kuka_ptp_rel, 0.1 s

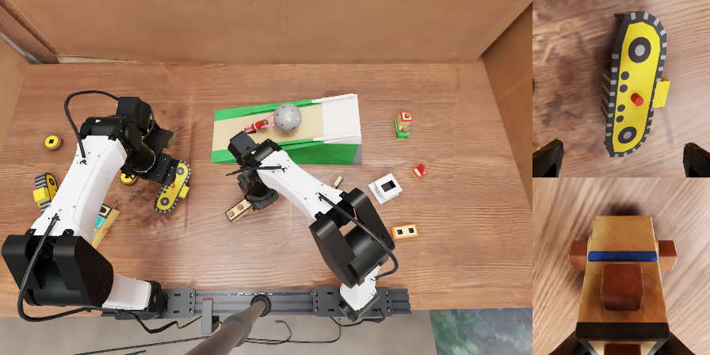R joints 38 112 79 -59 -13 96, 266 1 54, -11 17 -98, -85 -53 0, 31. L joints -3 97 79 -70 1 13, 312 238 130, 3 -2 -100, -27 -96 1, 71. Camera 53 -33 850, 33 0 -95, -1 -100 0

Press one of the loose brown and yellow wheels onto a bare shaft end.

R: GRIP(0.0)
L: PTP_REL {A1 1.92, A2 1.14, A3 0.87, A4 0.05, A5 -0.08, A6 -0.10}
